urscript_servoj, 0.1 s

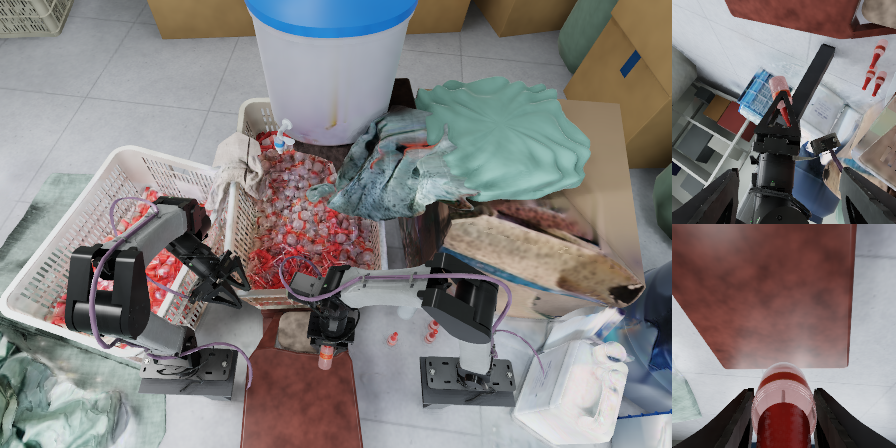R joints 72 110 68 -50 -23 76, 40 5 394, -38 10 -92, -9 -99 -7, 30. L joints -3 86 51 -87 45 -86, 127 199 500, -42 -68 -60, 87 -10 -48, 52. Camera -164 -1 1324, 50 0 -86, 3 -100 2
servoj([1.2539, 1.9178, 1.1863, -0.8684, -0.4020, 1.3238]) # right
rq_move(170) # right
servoj([-0.0580, 1.5030, 0.8881, -1.5142, 0.7796, -1.4956]) # left
rq_move(106) # left

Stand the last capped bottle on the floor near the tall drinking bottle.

servoj([1.2836, 1.8779, 1.0717, -0.7666, -0.3921, 1.2147]) # right
rq_move(255) # right
servoj([-0.0867, 1.4723, 0.9136, -1.4393, 0.7240, -1.5141]) # left
rq_move(107) # left
